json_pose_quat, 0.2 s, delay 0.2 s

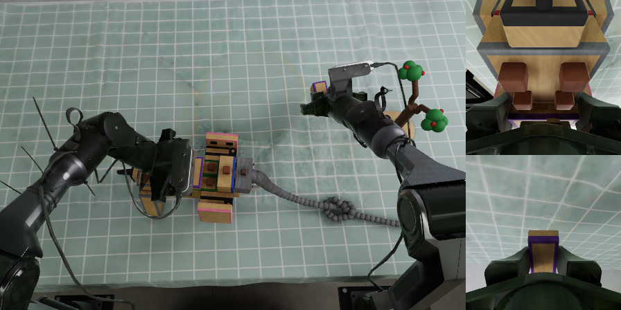R 468 -232 73, 69 15 -71, -20 98 1, 31. L 264 74 108, -5 -51 -86, 99 -11 0, 63. Camera 3 -12 856, 38 -1 -93, -3 -100 0
{"right": {"position": [0.468, -0.232, 0.073], "rotation": [0.381, -0.093, 0.919, 0.043], "gripper": 0.031}, "left": {"position": [0.264, 0.074, 0.108], "rotation": [0.180, 0.717, 0.643, -0.199], "gripper": 0.063}}

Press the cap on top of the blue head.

{"right": {"position": [0.443, -0.140, 0.141], "rotation": [0.374, -0.240, 0.886, 0.131], "gripper": 0.000}, "left": {"position": [0.259, 0.080, 0.090], "rotation": [0.152, 0.723, 0.644, -0.198], "gripper": 0.022}}
